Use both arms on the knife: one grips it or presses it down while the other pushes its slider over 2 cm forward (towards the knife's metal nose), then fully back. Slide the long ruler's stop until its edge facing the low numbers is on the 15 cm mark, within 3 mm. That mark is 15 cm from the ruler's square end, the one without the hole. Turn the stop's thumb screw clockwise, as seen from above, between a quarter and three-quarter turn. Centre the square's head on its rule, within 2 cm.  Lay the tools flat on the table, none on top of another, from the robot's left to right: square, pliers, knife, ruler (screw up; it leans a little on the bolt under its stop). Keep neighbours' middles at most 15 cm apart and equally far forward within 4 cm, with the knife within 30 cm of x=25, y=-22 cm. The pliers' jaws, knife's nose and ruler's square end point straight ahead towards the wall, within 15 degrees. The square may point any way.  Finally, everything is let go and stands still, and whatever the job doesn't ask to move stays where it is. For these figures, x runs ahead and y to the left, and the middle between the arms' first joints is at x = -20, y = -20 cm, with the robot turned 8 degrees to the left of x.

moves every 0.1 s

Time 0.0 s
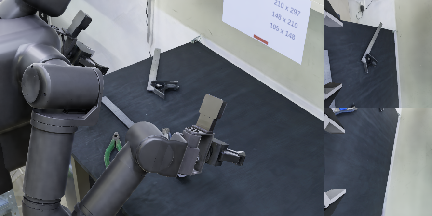C538 R537713486549556567582498442106e444708416 L450720591569561538548500413107e349711535

R493502506500494505500
R487503513501488510500
R487502515501486511495
R487502514501486511495
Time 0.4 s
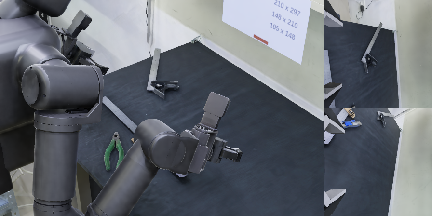C538 R532715491529560575589511457105e452707414 L450720591569561538548500413107e349711535

R485503515501486510493
R485504515500486510500
R481506519497486506493
R478507523495486502495
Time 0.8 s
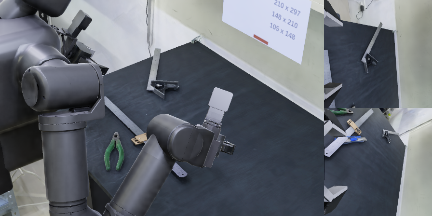C538 R525716499508563577595520474097e463705412 L450720591569561538548500413107e349711535

R473509526493486498491
R474509526492487495494e527490498
R480506519494490495500e521492499
R481506518493491493494
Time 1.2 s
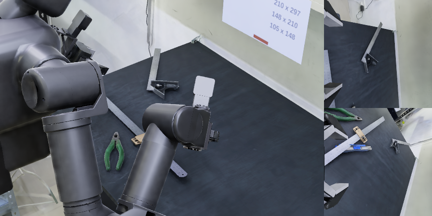C538 R516720508500570571598513488090e471702411 L450720591569561538548500413107e349711535

R478509522491490491495
R482505517494492494500
R482506517494492493494
R480509521491490490495
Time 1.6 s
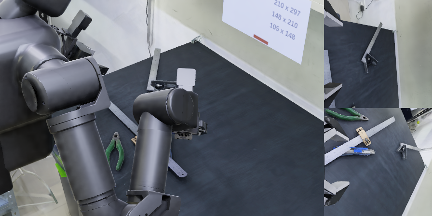C538 R509723515500578563600501498083e480700415 L450720591569561538548500413107e349711535

R483506516494492494500
R484505516493492493495
R481510519490491491495
R475511524488488491493
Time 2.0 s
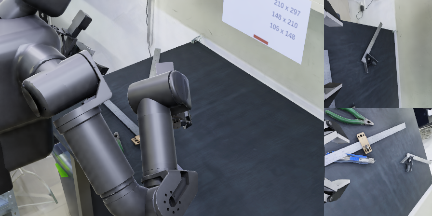C538 R500727523499583555599493512077e493695423 L450720591569561538548500413107e349711535

R480510524486489490495e569448551
R478510526484487489494e563447566
R476511529483484489500e555447579
R487506520487488491500e539456560
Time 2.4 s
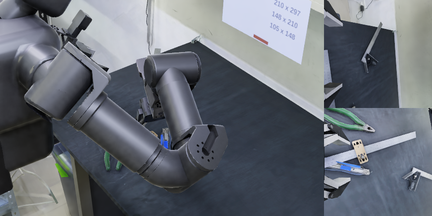C538 R491732531498591541595489528071e509682440 L450720591569561538548500413107e349711535

R491507519489489492500e522468555
R485512521489487495500
R485508516492491498500
R488507514494492499500e504480532
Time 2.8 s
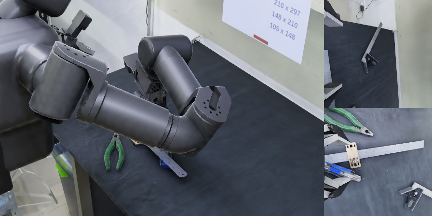C538 R486735538497596529590490543071e515674458 L450720591569561538548500413107e349711535

R488509514493491500500e505475531
R487509515493490500500
R495505509496495499500
R495504507497496500500
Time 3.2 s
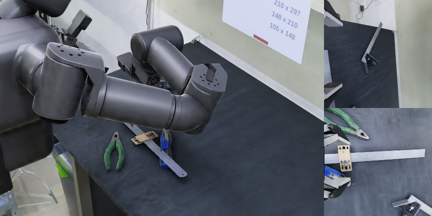C538 R481738543494598521585494552071e515666468 L450720591569561538548500413107e349711535

R494505507497495501500e502479516
R493505508497495501500e502475518
R498504505497496499500
R497503504498497500500
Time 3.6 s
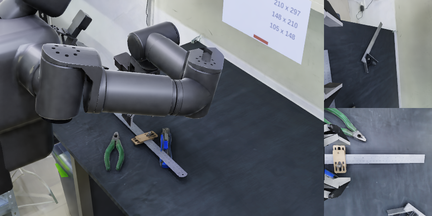C538 R479740546491598517582497558071e516660474 L450720591569561538548500413107e349711535

R497503504499498500500
R498503504499498500500e500484510
R496503504498498500500e499482512
R501502503498498499500
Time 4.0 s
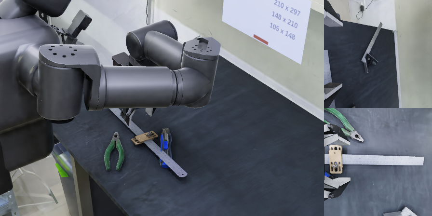C538 R477741547490598515580499560071e515656478 L450720591569561538548500413107e349711535

R498502503498498500500
R499501502
hold
hold
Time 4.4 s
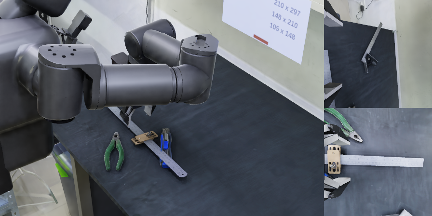C538 R477741548490599513579500561071e515655480 L450720591569561538548500413107e349711535

hold
R498509500500502500483 L492496512
R495517500500504500483 L485492525
R493517499500504501488 L484491527
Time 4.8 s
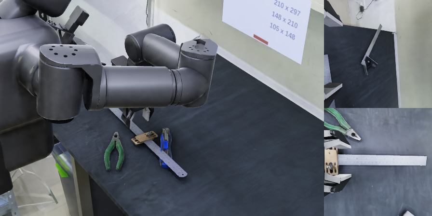C538 R476745548491599514581499558056e514658480 L447718596570561537548499412107e348711538

R495514499500502501495 L484491527
R498513500e498501502 L483491529e488493524
R499512500e499498503 L484492527e486491524
R501512500 L489495518
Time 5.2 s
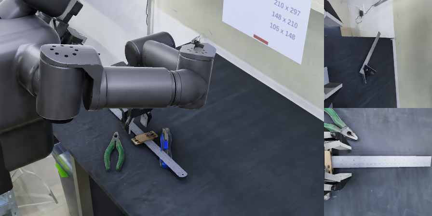C538 R475750548490599514582500557053e513660480 L441715605569561538548500412107e345709545

R500514500 L497498506
R499510499500500500461
R499505498500500500461 Le496497504
R499501500500500500471 Le495497503
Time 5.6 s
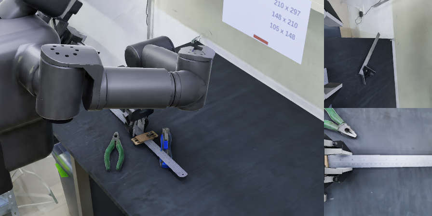C538 R475753548491599514582499557027e513661480 L441715606570561538548500412107e345708546

R499500500500500500487 L498501501
R499500500500500500487
R500501500500500500487
R500501500
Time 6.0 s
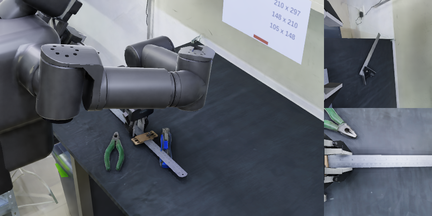C538 R475753548491599514582499557027e513661481 L441715606569561538548500412107e344708546

hold
R500492500
R500486500
R500483502
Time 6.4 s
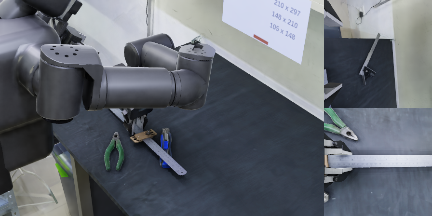C538 R475750548490599514582500558027e513660481 L441715606569561538548500412107e343708547

R502489502 Le491494507
R501491502 Le488492509
R501491501 L498501502
R501490502
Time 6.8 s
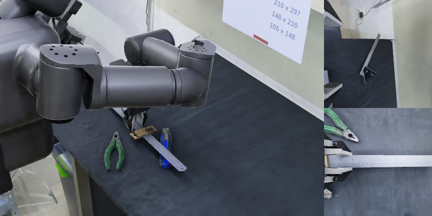C538 R475747548490599514582500558027e513658481 L441715606569561538548500412107e341706549

R502491501e502489501
R502492501e502488501 Le487490510
R503493501 Le485488511
R501494501 L498502501
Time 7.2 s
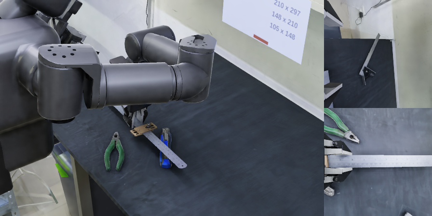C538 R475744548491599514582500558027e514655481 L441715606569561538548500412107e338704551

R501494501
R501495501
R501497501 Le491493506
R501498501 Le491493506
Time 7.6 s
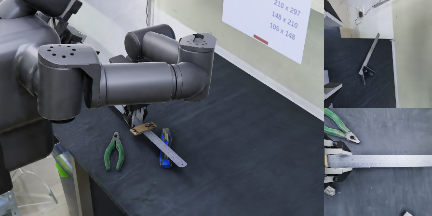C538 R475743548491599514582500558027e514655481 L441715606569561538548500412107e337703551

R501498501 L499502500
R502498501
hold
hold
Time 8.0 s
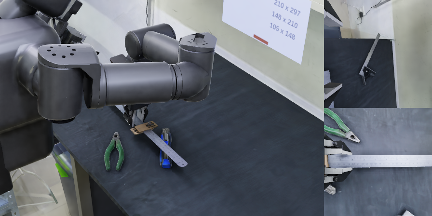C538 R475743548491599514582499557027e514654481 L441715606569561538549500413107e337702552

hold
hold
hold
hold
R508498494499508500490
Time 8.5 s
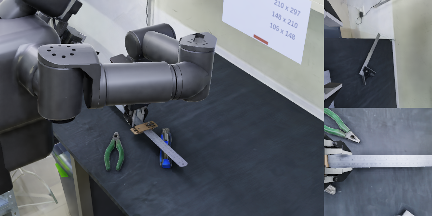C538 R476743548491599514583500556027e515655480 L441715606569561538548500413107e336702552

R517496488498515500490
R522497485498519500490
R521497485498519500490 Le491491507
R518498487498516500490e508496483 L505501486500504502489e492491513
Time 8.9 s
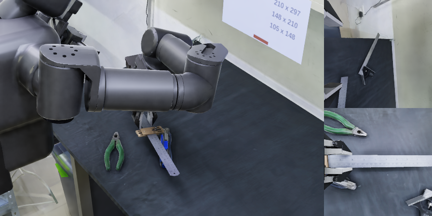C538 R483741542494599513594501534027e517657473 L441715605569561538548500412106e335701554

R516498490499514500490e507492486 L509504472500508506489
R517498490499513499490 L513501464500509506491
R517499489499513499490 L515498466501509504485e507498521
R515500489499512500490 L516499465500510504488e507496524
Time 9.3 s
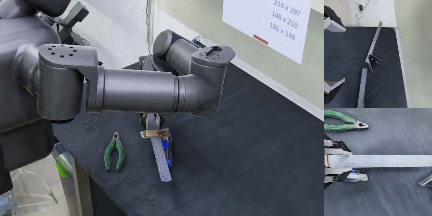C538 R489740538497599513599501516027e519655467 L445717591568567530537504407090e338701559

R514500489499512500490 L514501466500510505491
R514500489499513500490 L515501467500509505486
R514501488499513500490 L515501466500509504487e515498524
R514501488499512499490 L516500466499510503491e509490531
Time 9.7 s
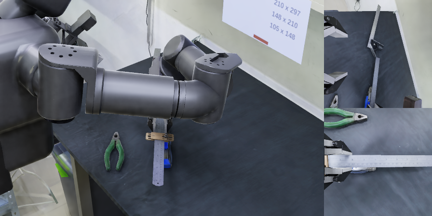C538 R495739534500599513600500498027e521654461 L450718577566572521524506403074e345702567

R513502488499512500490 L512504466500511505486
R513502488499512500490 L514504465500510504488
R514502488499513500490 L514503465499510504491e518491528
R513502488499513500490 L513504465499510503486e518488530
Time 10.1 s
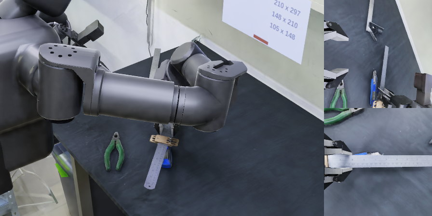C538 R501739529503599512598500480027e522654454 L455719563565575511510506401060e353700577

R514502488499513499490 L512505467500510503487
R513503488500512499490 L512505465499511503491
R513503488500512500490 L513504465499511503486e530498516
R513503487500513500490 L513505465499510503488e530495517
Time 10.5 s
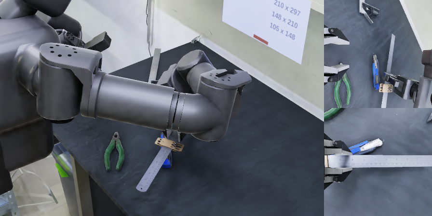C538 R507739525506599512593499463027e522655447 L459721549562578501495506400043e363699582

R513502488500513500490 L512505467500510503491
R512503488500512500490 L512505466499510502486
R514503489500512500490 L513506465499510502487
R513503489500512500490 L512506466499510502491e530497507
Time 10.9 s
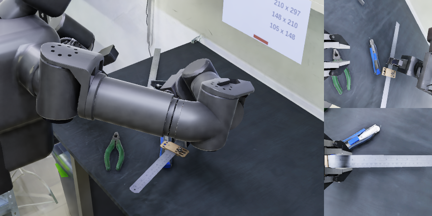C538 R512740521508599511585499447027e521655440 L464724535560580491480505402027e376701582

R513503489500513500490e497508483 L512506465498510501487e529493510
R513503489500513500490e496508483 L512506468500510501489
R512504489501513500490 L511507466499510502492
R513504489501512500490 L512507466498510501492
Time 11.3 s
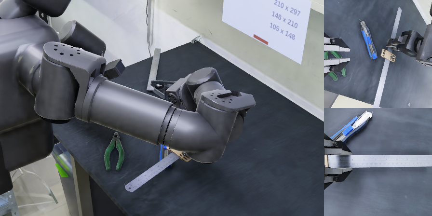C538 R518741517511599510574499433027e520657434 L469726521557580482465503406015e387700582

R513504488500513500490 L512507467498510500493e526497498
R513504488500513499490 L511507467499510500500e527494501
R511506489501511500490 L512507468500510500500
R510507490501510500490 L512507466498510500500
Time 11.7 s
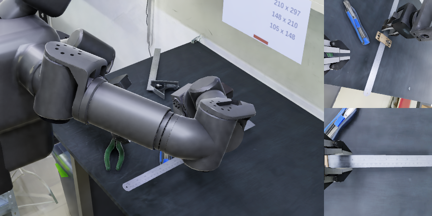C538 R523742512513599510562500421027e519658429 L473729507553580472452502412008e398700579

R510507491501510500490 L511508467498509500500
R507510493500507500490 L511508468498509499493e524493497
R504513495500504500490 L511508467498510499493e525490500
R503514497500503500490 L511508472499509498500
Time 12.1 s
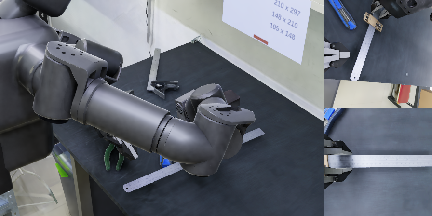C538 R526746510515598510554500416027e518659427 L477732493550578462440500420000e406699576

R500511497 L507505481499505499500
R499510498 L505505485499504500500
R499510499 L506504484499504499500e513493499
R498510499 L506504485499503499500e513493500
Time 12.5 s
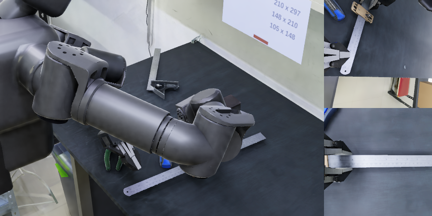C538 R526749510515598510554500416027e518660427 L480734486548577458434500425000e411697574

R498509499 L504504489500503500500
R498508499 L504503491499502500500
R499507499 L503502492499502500500
R499505500 L502502494
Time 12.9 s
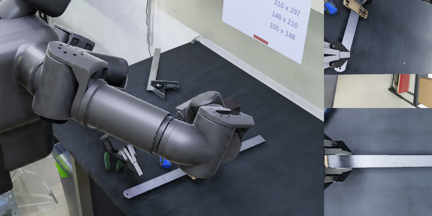C538 R526751510515598509554500416027e518661428 L481735482547576455431500428000e414696573

R499505500 L503501495499501500500
R498505499 L503501495
R498505499 L502501496500500499500
R498504499 L502501495499501499500
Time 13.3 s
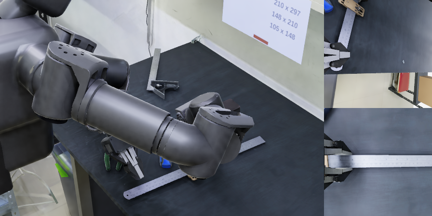C538 R526752510515598509554500416027e518661428 L481736480546576454430500429000e416696573

R499504500 L501501496
R499503499499501500526 L501500499
R498502499499501500526
R498502499499500500521
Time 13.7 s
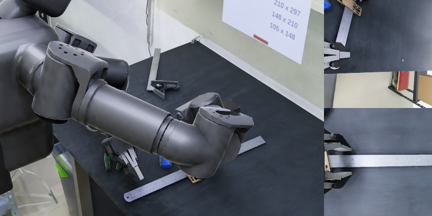C538 R526752510515598509553500415049e518661428 L482736479546575453429500430000e416696573

R497502499500500501505
R498502499
R499502499
R500501499
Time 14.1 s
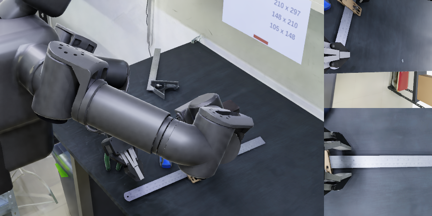C538 R526753510514599509553500415052e518661428 L482736479546575453429500429000e416696573

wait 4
R500485500 L501510501
R500470500 L503519501
R503469503 L500519501
R501477501500494499500 L499520500
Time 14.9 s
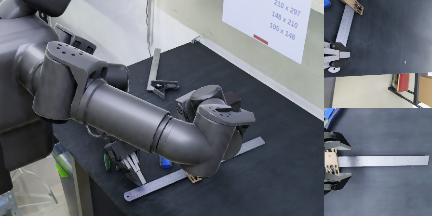C538 R525745509514599509554500416052e518658426 L483741480547575453430500429000e415696573

R498481497499490499500 L500523499
R498487496498486499495 L499525500
R497493495498483500495 L498522499
R496497495498482500493 L496518501
